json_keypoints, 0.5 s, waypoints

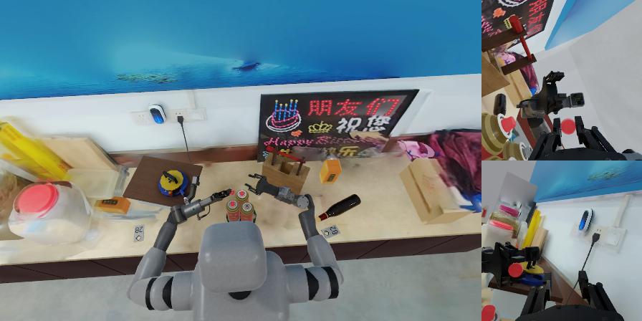R 438 -60 292, 29 89 36, 82 -42 38, 36. L 402 30 268, 26 -92 30, -33 20 92, 20. Camera -85 -13 1249, 55 -1 -83, -5 -100 -2
{"right": {"points": [403.0, -166.0, 248.4, 414.8, -47.8, 281.4, 460.7, -71.6, 302.7]}, "left": {"points": [370.9, 140.7, 231.8, 395.4, 34.5, 285.9, 408.6, 26.3, 249.2]}}

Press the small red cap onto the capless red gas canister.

{"right": {"points": [419.3, -178.7, 238.1, 434.4, -61.3, 272.0, 479.6, -86.2, 292.6]}, "left": {"points": [389.9, 137.0, 293.2, 383.0, 16.8, 294.1, 395.8, 17.6, 278.7]}}
